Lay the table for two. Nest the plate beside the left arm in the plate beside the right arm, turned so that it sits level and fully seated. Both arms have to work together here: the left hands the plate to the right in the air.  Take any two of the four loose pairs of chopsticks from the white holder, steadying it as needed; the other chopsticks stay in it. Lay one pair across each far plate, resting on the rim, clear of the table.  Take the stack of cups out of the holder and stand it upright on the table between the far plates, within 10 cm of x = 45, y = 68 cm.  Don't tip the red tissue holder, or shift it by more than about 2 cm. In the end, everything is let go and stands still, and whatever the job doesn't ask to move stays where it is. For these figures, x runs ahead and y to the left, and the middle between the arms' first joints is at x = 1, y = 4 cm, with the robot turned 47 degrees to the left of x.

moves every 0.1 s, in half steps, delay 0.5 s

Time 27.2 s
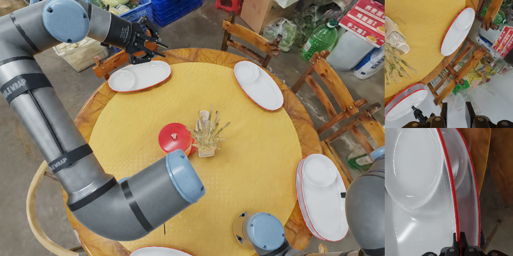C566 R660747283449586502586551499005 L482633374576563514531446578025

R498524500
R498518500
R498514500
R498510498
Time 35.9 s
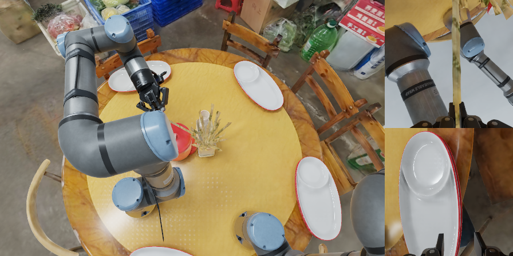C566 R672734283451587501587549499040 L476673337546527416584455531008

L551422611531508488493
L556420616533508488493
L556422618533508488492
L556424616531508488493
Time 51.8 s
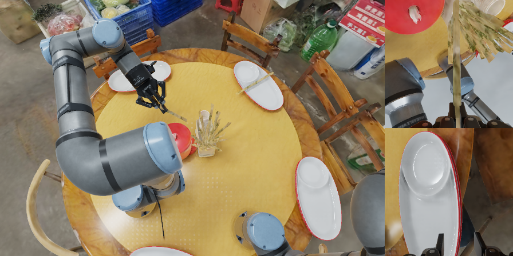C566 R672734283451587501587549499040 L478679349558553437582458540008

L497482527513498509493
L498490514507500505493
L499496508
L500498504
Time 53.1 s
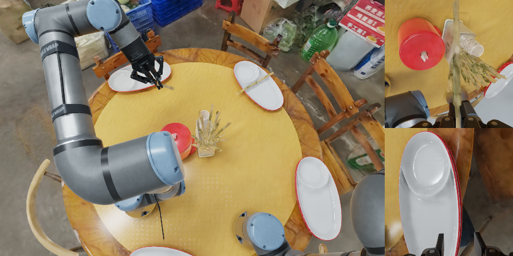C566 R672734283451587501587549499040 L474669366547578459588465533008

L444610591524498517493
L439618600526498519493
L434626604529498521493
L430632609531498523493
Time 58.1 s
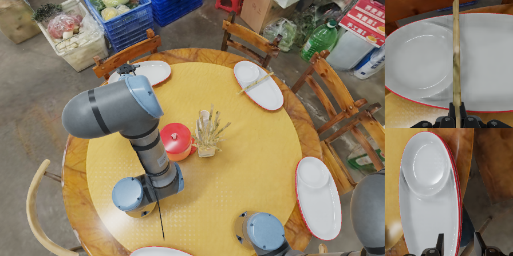C566 R672734283451587501587549499040 L425754421484586549595500531008

L502502500500500500517
L505482487500500500506
L509460477
L512440464500500500540
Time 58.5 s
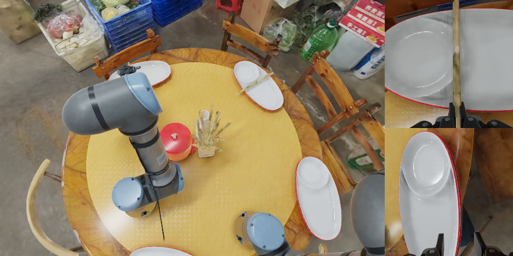C566 R672734283451587501587549499040 L425756421484586549595500531008

L515424458500500500540
L512438464500500500540
L509456475500500500539
L504474485500500500525
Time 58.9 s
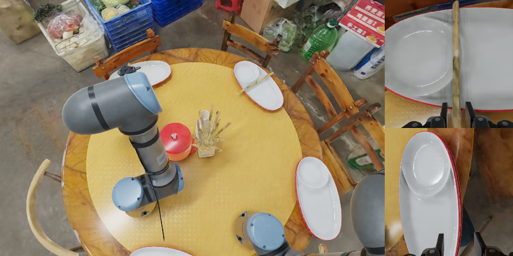C566 R672734283451587501587549499040 L426756421484586549595500531025

L503486492500500500510
L502494496
hold
hold
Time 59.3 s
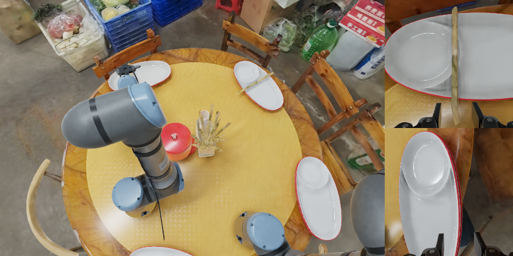C566 R672734283451587501587549499040 L427749416484586549595500531047

hold
hold
L502500502
L506502503496500498500
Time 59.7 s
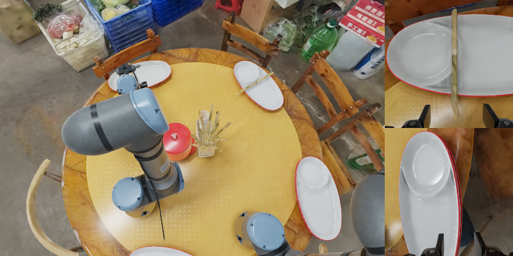C566 R672734283451587501587549499040 L428746415484586549595500531065

L517506506494502497500
L527510511489504493500
L540514514485506490500
L552518516480508486500
L566522517476508485500
L578522515472510481500
L590522514467510480500
L602518508463512478500
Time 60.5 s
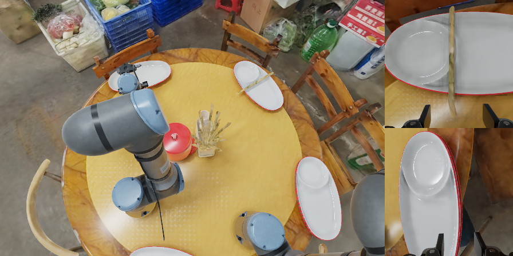C566 R672734283451587501587549499040 L429747415485587547595499531065

L611514501459512479500
L620508494455512479500
L627502485451512479500
L632494475449512480500
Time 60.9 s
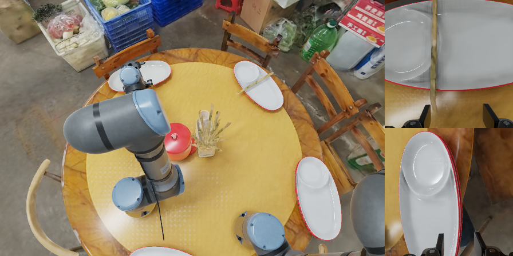C566 R672734283451587501587549499040 L436749417493592539596496528065

L637484464447512480500
L640474454446512482500
L642462443444512482500
L641452433442512485500
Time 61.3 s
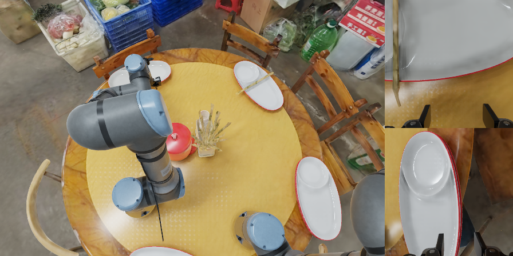C566 R672734283451587501587549499040 L449751418503597523597491524065

L638440424442510487500
L635430416441510491500
L631422410441510493500
L624414405443510494500
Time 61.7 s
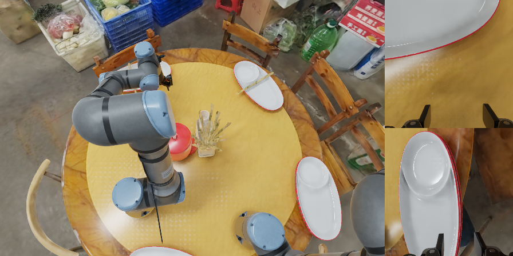C566 R672734283451587501587549499040 L465750414512599501597488521065

L616408402443510498500
L607402401446508500500
L599400400448508502500
L591398403452508504500
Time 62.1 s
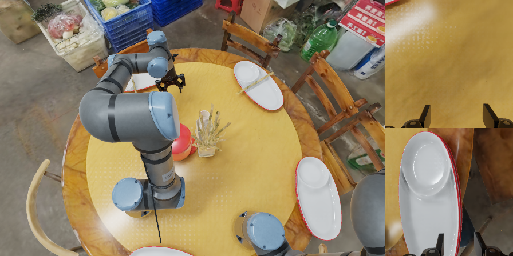C566 R672734283451587501587549499040 L482744405517596476597487520065

L582400408456506503500
L573404415460506505500
L564412422464506504500
L552420432468504506500
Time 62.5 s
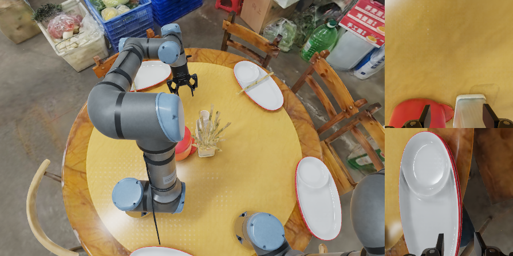C566 R672734283451587501587549499040 L496733393517587454598490518065

L543432441472504505500
L535444454478504505500
L524460467484502504500
L516474480490502503500
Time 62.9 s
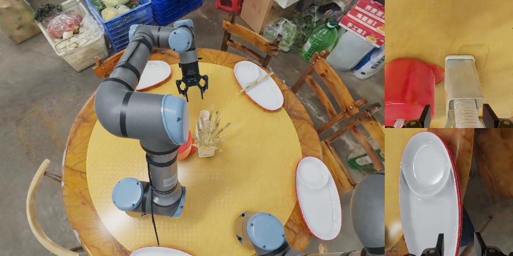C566 R672734283451587501587549499040 L506721382515577438598495517065

L511486489
L506494495
L504498498
hold
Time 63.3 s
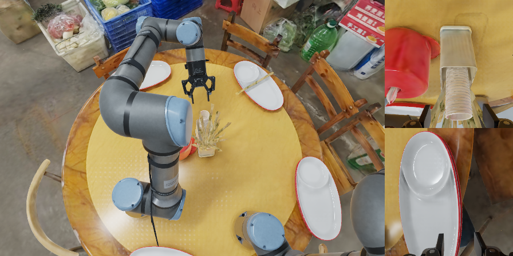C566 R672734283451587501587549499040 L512712375512569429599499516065

hold
hold
L503508494
L502514486
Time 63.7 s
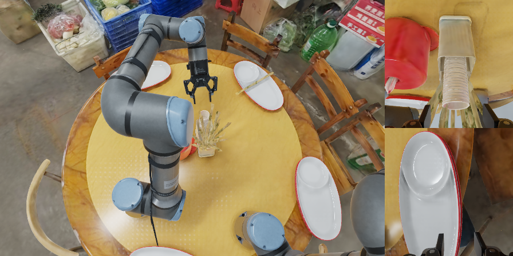C566 R672734283451587501587549499040 L513710373511567427599500515065

L504522479
L503526471
L505526469
L504528467
L504528467
L504528467
L504528467
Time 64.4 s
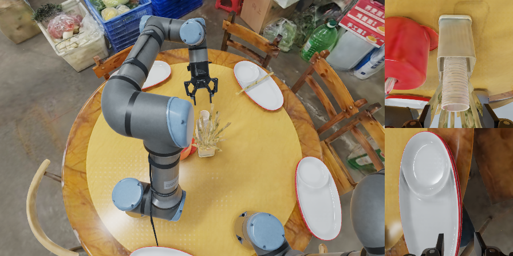C566 R672734283451587501587549499040 L514711371511567426599500515065

L504528467
L504528467
L504528467
L505524471
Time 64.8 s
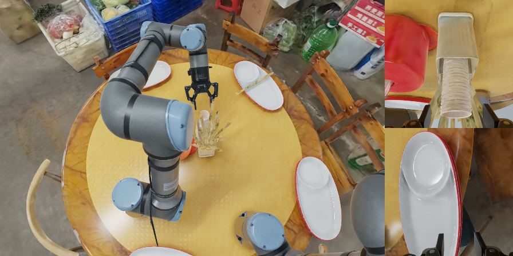C566 R672734283451587501587549499040 L514715368511567426599501515065

L503520475
L502514482
L502510486
L501506490
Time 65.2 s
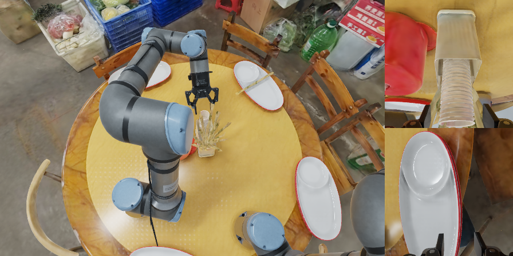C566 R672734283451587501587549499040 L515718364511567426599501515065

L501504494
L500502496500500500460
L500500498500500500460
L500500500500500500460
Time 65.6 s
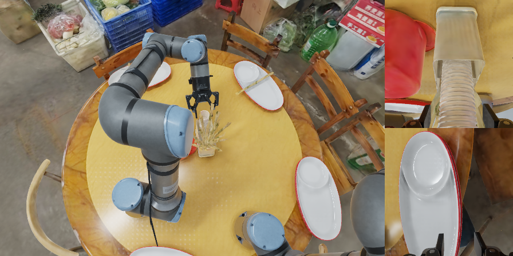C566 R672734283451587501587549499040 L515721361511567426599501515065

hold
L500500500500500500460
L500500500500500500460
L498486504496500498460
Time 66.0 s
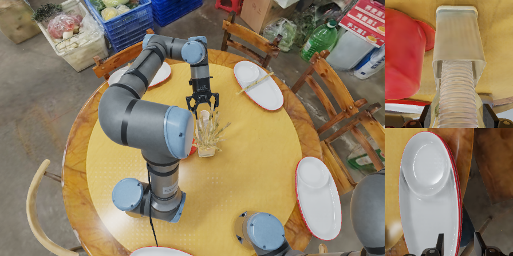C566 R672734283451587501587549499040 L515721360511567426599501515064

L499472506494500499460
L498452514488500497490
L496438519483498496490
L495424525479498496490
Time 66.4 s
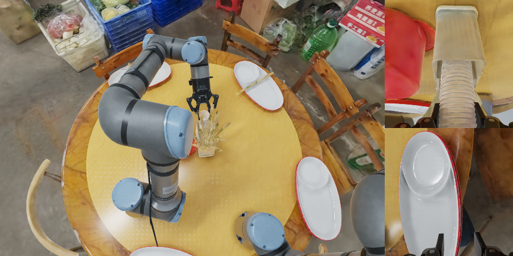C566 R672734283451587501587549499040 L515721360511567426599501515043

L495414531477498497490
L496398533478492499490
L496384535482486500490
L496368535486478502490
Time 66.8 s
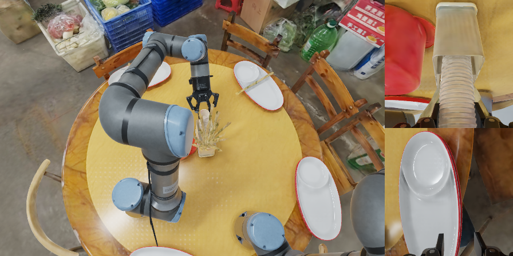C566 R672734283451587501587549499040 L515718361511565425599501515043

L498358532490470503490
L499366540494462503490
L500376548496454502490
L500400552500452502490
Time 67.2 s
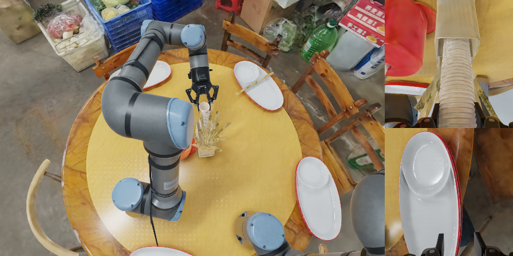C566 R672734283451587501587549499040 L515708364513558419599501516043

L500422554500454502490
L499450540500466500490
L499468528500478500490
L498482516500488500490
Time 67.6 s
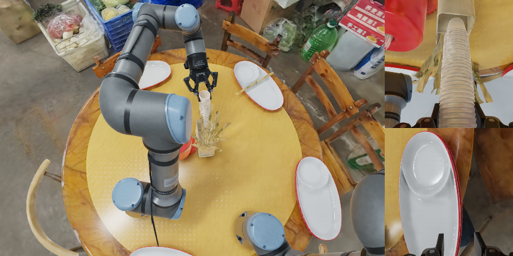C566 R672734283451587501587549499040 L515693368521554418596503527043

L499490508500494500490
L498494504
L498496502
hold
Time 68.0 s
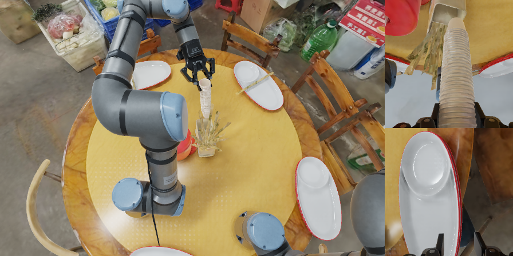C566 R672734283451587501587549499040 L515683374535554423590504544043

L506512536504492502490
L523552626511474507490
L541606749517452512490
L537600731515456510490
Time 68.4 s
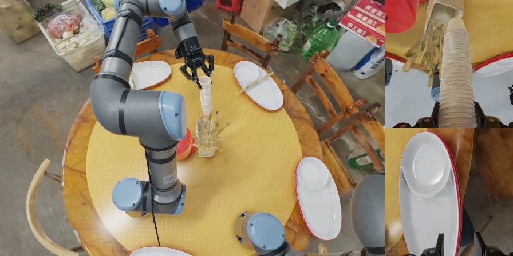C566 R672734283451587501587549499040 L515681376538553425588504547043

L544640815517440512490
L532610742513454509490
L534638794515442506490
L523606721511456505490
L522620741510450501490
L516604706508458499490
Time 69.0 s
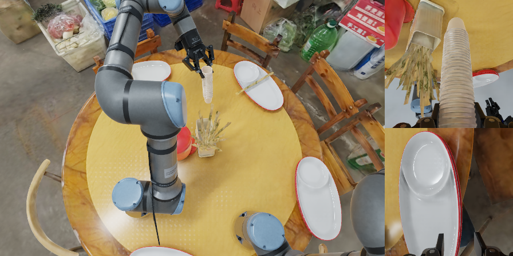C566 R672734283451587501587549499040 L519690397546559434580504560043

L510580654506468499490
L506554600504480500490
L502530554502488500490
L501516526
